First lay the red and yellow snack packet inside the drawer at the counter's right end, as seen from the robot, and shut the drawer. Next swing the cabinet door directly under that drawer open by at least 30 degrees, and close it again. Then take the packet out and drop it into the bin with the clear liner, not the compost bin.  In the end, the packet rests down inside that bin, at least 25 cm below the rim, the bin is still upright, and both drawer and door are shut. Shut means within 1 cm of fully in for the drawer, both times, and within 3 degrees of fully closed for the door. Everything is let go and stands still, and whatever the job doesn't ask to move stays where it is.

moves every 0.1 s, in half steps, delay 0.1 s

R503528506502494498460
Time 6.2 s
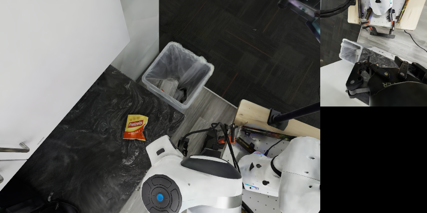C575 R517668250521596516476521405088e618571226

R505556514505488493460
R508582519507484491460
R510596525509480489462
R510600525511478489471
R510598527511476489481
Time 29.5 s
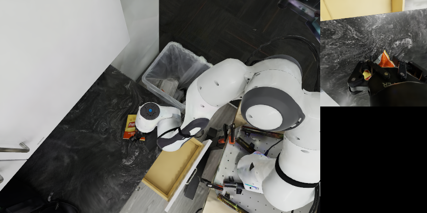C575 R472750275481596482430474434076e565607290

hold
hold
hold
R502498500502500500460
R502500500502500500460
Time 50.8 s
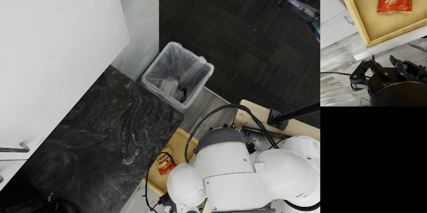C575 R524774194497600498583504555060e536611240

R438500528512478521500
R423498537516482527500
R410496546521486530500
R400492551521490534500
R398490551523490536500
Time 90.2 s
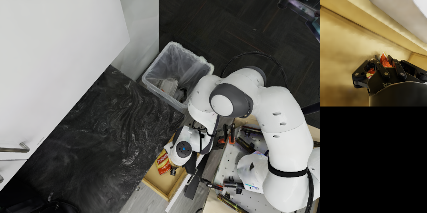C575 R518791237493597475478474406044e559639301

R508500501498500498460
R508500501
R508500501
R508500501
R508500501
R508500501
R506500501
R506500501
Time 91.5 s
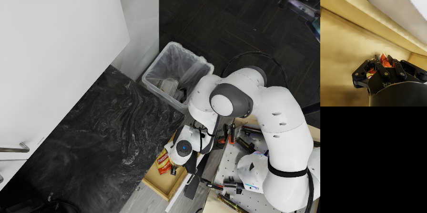C575 R518791237494596474478473406044e559638300

R502464500501496494490
R502428502501492490490
R515398493495490486490
R525376488493488489490
R542368478489488489490
R560370471485488489490
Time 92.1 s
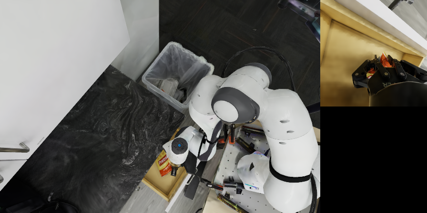C575 R521778234504595469478470407044e560625297

R550364455487486491490
R533360447492484495490
R509356441496482498490
R493354438502480500490
R485354441506480499490e560398455
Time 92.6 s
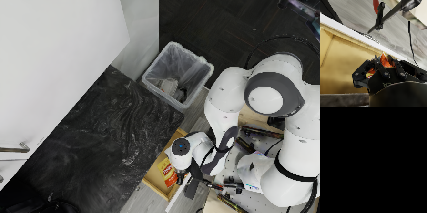C575 R526755222512591460482463409043e572610296

R481356445508480501490e558404451
R486398473510484503490
R490440499510488505490
R491474515508494505490
R487486517505496506490
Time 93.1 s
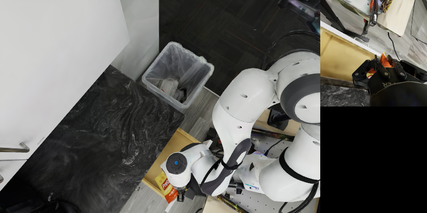C575 R526739213516592464489465407043e578599291

R483486516503498506490
R479486514503498506490
R481486512503498506490
R485490509
R488494505
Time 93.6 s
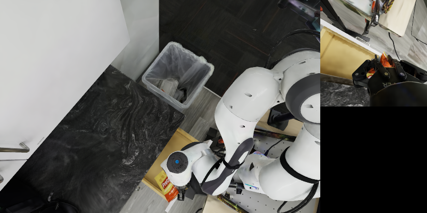C575 R525737215515592464490465407043e580598291

R492498503
R496500502
hold
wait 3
R488498525506504501490
R477494552512508503490
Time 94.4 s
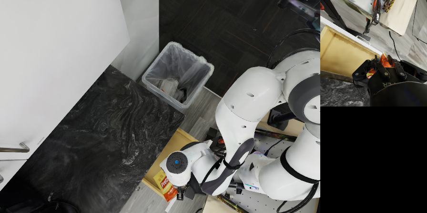C575 R524737216514593465491466406043e581597290

R469490577516512505490
R466488589519514506490
R466486593519516506490
R468486593521516506490
R468486591521516506490
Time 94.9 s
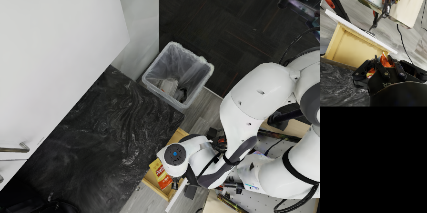C575 R518735229509596472485474405043e584593288

R470486591520516504490
R472488593520516504490
R474488595520518504490
R478490594520520504490
R482490596520520504490
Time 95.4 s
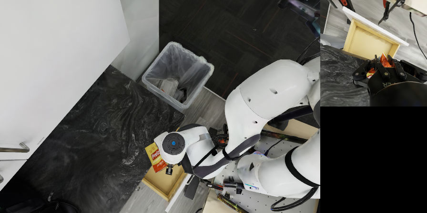C575 R512733246504598483478484404042e588588283

R489494599520520502490
R491496601518520502490
R495498603518520502490e500482472
R499500602516522503490e498484474
R503500600516522501490
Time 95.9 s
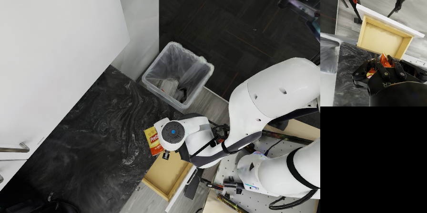C575 R510732266502600495468495405042e589584279

R503500598516520503490
R504502594516520503490
R506504594514520501490
R508504592514520501490
R510506591514520501490
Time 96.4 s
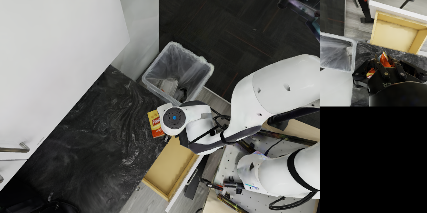C575 R511731285502600504459504409042e590583277

R514508591514520501490
R516508591512520499490
R516508589512522499490
R516510591512522499490e491508511
R518512589512522497490e487512513
